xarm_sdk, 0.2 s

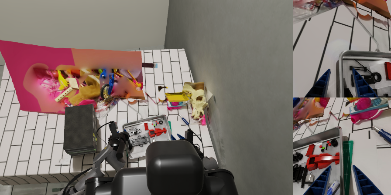R 315 -141 73, 75 37 -55, 18 -91 -37, 39. L 359 187 73, 70 -5 -72, 19 -95 25, 38. Camera 8 44 1285, 43 -2 -90, -5 -100 0
right.set_servo_cartesian([315.2, -140.6, 73.4, -146.3, -48.4, -15.3])
right.set_gripper_position(332)
left.set_servo_cartesian([358.7, 187.3, 72.9, 160.4, -40.6, 24.2])
left.set_gripper_position(319)

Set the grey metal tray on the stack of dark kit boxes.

right.set_servo_cartesian([314.4, -140.7, 71.9, -146.4, -48.4, -15.0])
right.set_gripper_position(321)
left.set_servo_cartesian([359.7, 188.0, 73.7, 160.4, -40.7, 24.2])
